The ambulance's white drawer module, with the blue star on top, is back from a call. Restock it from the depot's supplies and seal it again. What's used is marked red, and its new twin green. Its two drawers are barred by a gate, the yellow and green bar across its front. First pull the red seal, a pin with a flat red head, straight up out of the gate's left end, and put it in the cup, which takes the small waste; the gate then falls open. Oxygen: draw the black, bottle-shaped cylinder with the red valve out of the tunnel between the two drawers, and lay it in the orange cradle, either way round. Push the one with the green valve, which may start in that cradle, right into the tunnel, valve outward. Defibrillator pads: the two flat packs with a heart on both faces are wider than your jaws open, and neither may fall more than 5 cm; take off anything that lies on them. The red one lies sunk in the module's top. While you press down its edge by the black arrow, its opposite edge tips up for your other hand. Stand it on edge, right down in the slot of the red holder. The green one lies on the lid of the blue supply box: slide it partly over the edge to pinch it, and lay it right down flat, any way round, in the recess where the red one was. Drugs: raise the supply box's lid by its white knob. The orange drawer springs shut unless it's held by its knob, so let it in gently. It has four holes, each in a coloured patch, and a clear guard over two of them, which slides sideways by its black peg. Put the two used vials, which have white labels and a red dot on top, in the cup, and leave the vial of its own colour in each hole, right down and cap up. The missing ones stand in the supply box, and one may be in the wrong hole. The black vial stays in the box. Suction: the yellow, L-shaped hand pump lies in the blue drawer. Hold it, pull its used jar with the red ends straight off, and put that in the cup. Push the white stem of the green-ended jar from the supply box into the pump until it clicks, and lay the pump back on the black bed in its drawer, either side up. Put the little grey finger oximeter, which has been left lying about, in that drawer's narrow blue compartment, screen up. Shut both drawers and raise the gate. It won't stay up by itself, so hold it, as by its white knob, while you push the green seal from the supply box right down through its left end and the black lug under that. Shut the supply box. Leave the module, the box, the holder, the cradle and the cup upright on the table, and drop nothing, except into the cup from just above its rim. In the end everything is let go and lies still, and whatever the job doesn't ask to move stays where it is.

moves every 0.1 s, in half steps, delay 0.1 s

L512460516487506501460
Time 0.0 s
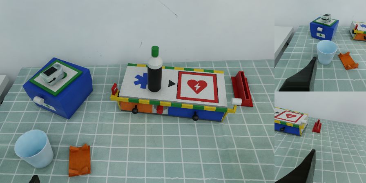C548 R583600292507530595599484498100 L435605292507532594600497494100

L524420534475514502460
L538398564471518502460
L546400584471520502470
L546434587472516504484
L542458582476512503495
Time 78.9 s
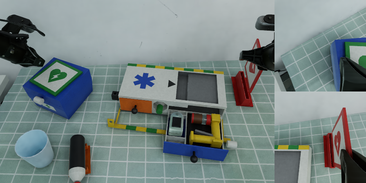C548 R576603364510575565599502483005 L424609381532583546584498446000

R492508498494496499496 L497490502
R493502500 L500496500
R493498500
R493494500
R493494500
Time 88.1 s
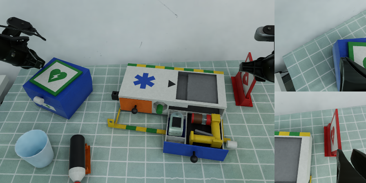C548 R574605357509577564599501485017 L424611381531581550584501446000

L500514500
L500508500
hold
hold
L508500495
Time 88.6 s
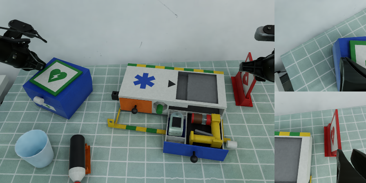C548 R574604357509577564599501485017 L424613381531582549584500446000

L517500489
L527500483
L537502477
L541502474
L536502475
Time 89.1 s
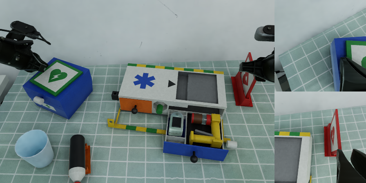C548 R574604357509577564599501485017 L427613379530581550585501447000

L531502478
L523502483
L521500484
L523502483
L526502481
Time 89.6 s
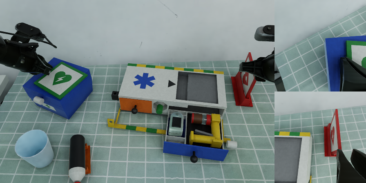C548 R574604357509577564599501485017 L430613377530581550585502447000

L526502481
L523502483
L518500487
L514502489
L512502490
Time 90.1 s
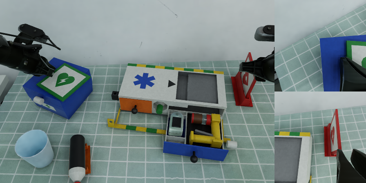C548 R574604357509577564599501485017 L432613376530581550584502446000

L511500491
L511500491
L509500492
L507500493
L504500495
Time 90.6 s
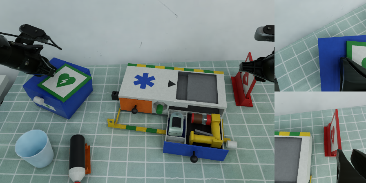C548 R574604357509577564599501485017 L433613375531581550585501447000

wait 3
L488502503
L479502508497502499500
L481470507498502501500
L484438508499500503500
L502440499507496519500
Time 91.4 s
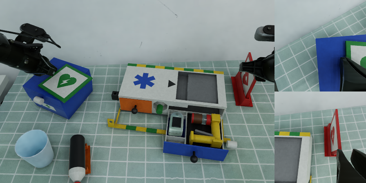C548 R574604357509577564599501485017 L434611375533582546583498445000

L520452487514494534500
L538464481519492542528
L547472480523492544528
L543474482525492543518
L541470486526492545500
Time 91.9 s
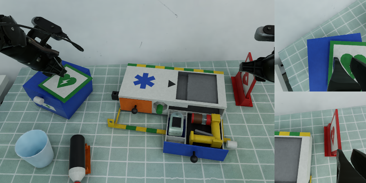C548 R574604357509577564599501485017 L441605368512585551582520447026

L542466488526492545500
L544464487528494544500
L545466486527494542500
L543472482525494543500
L538482481524494542500
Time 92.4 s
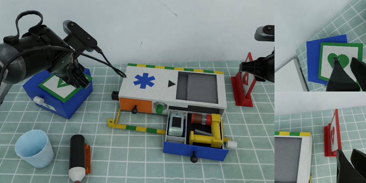C548 R574604357509577564599501485017 L452602363483577562571553454027

L533490481522494543500
L524506482522494543500
L516520485518494540500
L507522493515494531500
L503522498512496523500
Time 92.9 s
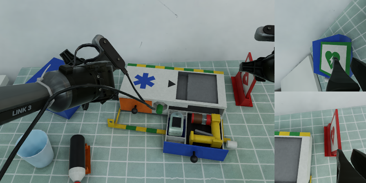C548 R574604357509577564599501485017 L460602357462560570553577464027

L500520500509498518500
L498520501507498515500
L499518503506500513500
L499518503506500513500
L501518502506500513500
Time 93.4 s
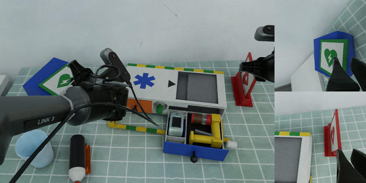C548 R574604357509577564599501485017 L460606356454551572545584469027

L501518502506498513500
L499514503504500510500
L499508503503500508500
L499504506
L502502506
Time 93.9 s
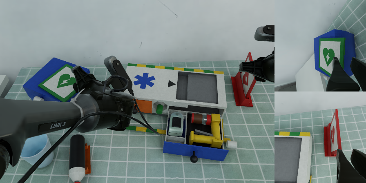C548 R574604357509577564599501485017 L460609355451547573540587471027

L500502507
L500502507
L502500506
L500500504
L499498503
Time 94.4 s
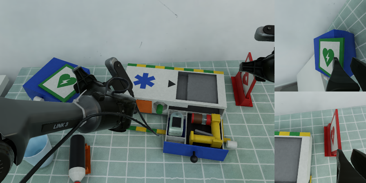C548 R574604357509577564599501485017 L460610355450546573538588471027

L499496503
L501496502
hold
hold
hold
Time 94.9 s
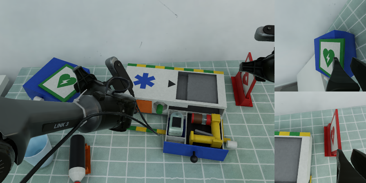C548 R574604357509577564599501485017 L460609355450546574539588471027

hold
L494512513
L488522522501500497500
L490522521
L489518524
L491514523
L491512523
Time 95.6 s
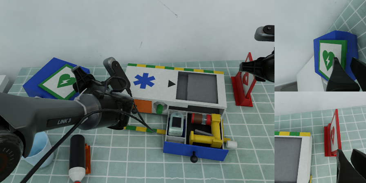C548 R574604357509577564599501485017 L458612358450545574539588472027

L496510517
L495510515
L495510515
L494510516
L492508517
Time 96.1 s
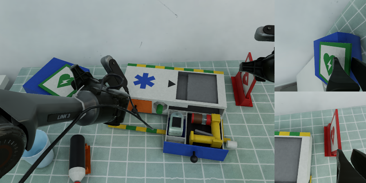C548 R574604357509577564599501485017 L456613361450545574539588472027

L495508515
L499506510
L502506506
L502506503
L502506503
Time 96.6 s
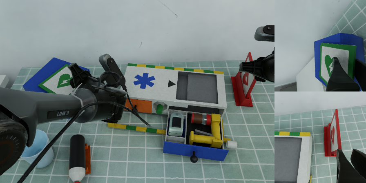C548 R574604357509577564599501485017 L455613363450545574539588472027

L502506503
L502504503
hold
hold
L498480501500500500493
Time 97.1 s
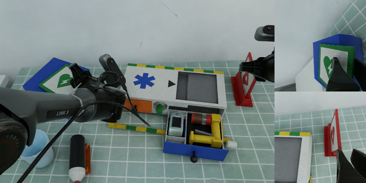C548 R574604357509577564599501485017 L455614363451546574540587471027

L497460499500500500493
L494448502500500500493
L491440501
L488442503502498499491
L485446502500498500493
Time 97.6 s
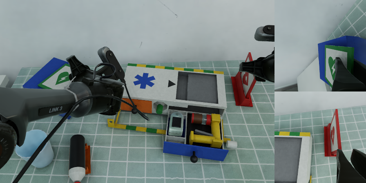C548 R574604357509577564599501485017 L455608365451546574538588471016

L488462500
L492474498
L495484496
L495486496
L495486496
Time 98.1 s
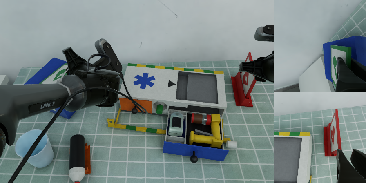C548 R574604357509577564599501485017 L454604365451546574538588470011

L495486496
L496488498
L498492497
L499496498
hold
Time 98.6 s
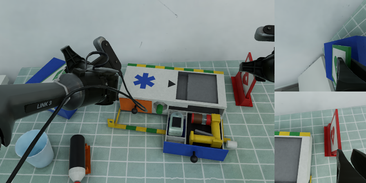C548 R574604357509577564599501485017 L453602365451547574539587471011

hold
L499498498500500500489
L500500500500500500489
hold
hold
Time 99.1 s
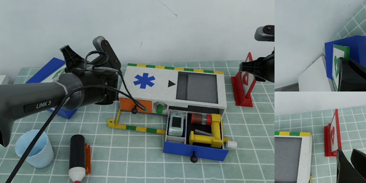C548 R574604357509577564599501485017 L453602365451546574539587471005

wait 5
L518480498500506500496
L537460495499514498496
L564458493499522498496
L586466490499530498496
L599478492498536497496
L603488491495538496496
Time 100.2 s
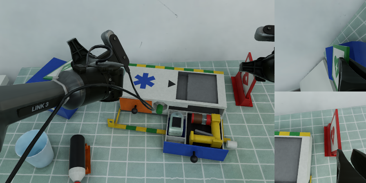C548 R574604357509577564599501485017 L461596364458547578536587466005

L603490491495538496496
L602490490498538497496
L602494490498538497496
L605496490498538497496
L605498490498538497496
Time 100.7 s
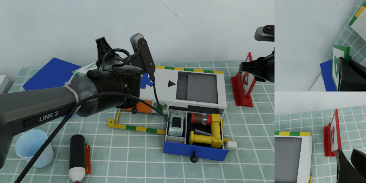C548 R574604357509577564599501485017 L482595362480550584527586456005

L605502490497538495496
L606510488495538496496
L606514488494538499496
L607516487494538499496
L607516487494538499496
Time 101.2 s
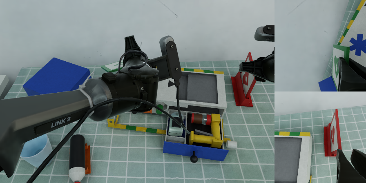C548 R574604357509577564599501485017 L500595360501552586517584449005

L607514487494538499496
L606514485496538498496
L608512484495540496496
L609512481495540496496
L609512481496540498496
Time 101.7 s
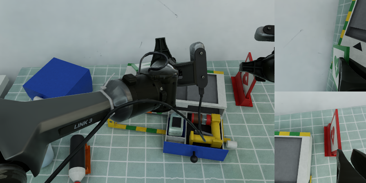C548 R574604357509577564599501485017 L518597358520554582506583444005

L604510481496538498496
L594510483496534498496
L580508485496530498496
L566514484498524497496
L555518486498520497496
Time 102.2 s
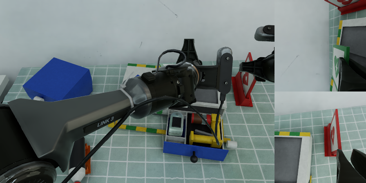C548 R574604357509577564599501485017 L532598356534556576496581442005

L546518487500516496496
L543516489500514496496
L539512490500514496496
L539510490500514496496
L536510489500512496496
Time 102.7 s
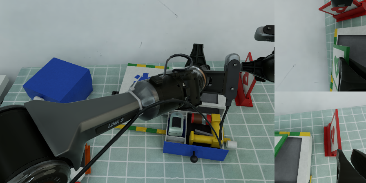C548 R574604357509577564599501485017 L537602356538557573491581442005

L536510489500512496496
L533510489500512496496
L529506489500510496496
L524502489500508496496
L522500491500508496496
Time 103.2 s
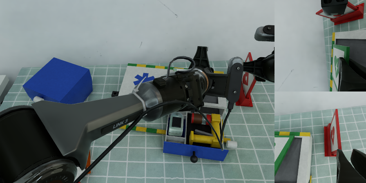C548 R574604357509577564599501485017 L540603355541557571490580442005

L521500492500508496496
L521500492500506496496
L516500492500506496496
L511500495
L506500498
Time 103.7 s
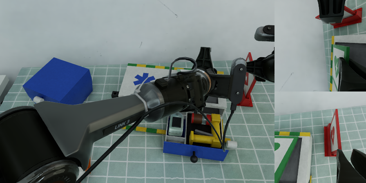C548 R574604357509577564599501485017 L542603354544556570490581442005

hold
hold
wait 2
L500504500
L502508499
L502514499
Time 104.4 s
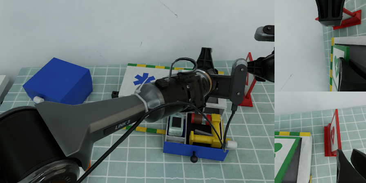C548 R574604357509577564599501485017 L543604354545556570490580441005

L500518500
L499516498
L498514497
L496510498
L496510498
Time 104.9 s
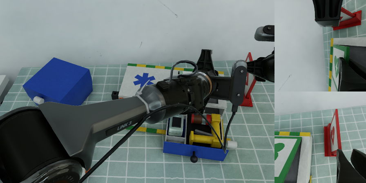C548 R574604357509577564599501485017 L543605355545556570491581442005

L496510498
L496510498
L497508499
L497506499
L497506499
L497506499
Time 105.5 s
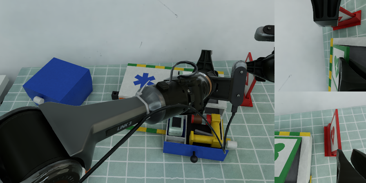C548 R574604357509577564599501485017 L543605354545556570490581442005

L497506499
L497506499
L499506498
L497506499
L497504499
L499504498
L499504498
L499504498
L499504498
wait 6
L497494499
L496488498
L496488498
L500484500
L502480503
L502480503
L502480503
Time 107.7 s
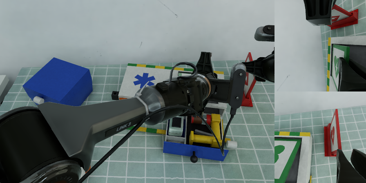C548 R574605357509577564599501485017 L542606354544557569489580441005

L502480503
L502482503
L502482503
L502484503
L500486504
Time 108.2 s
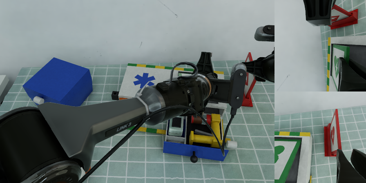C548 R574605357509577564599501485017 L542606353544558569489580441005

L500486504
L502486503
L502488503
L500490504
L499494503
